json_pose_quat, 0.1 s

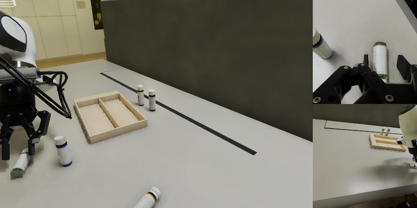R 359 -39 37, -26 -60 -76, -92 40 0, 50. Camera 385 -513 334, 57 69 -44, 77 -64 -1
{"arm": {"position": [0.359, -0.039, 0.037], "rotation": [0.293, 0.514, -0.784, 0.190], "gripper": 0.050}}

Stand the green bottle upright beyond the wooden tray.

{"arm": {"position": [0.360, -0.041, 0.024], "rotation": [0.318, 0.499, -0.781, 0.201]}}
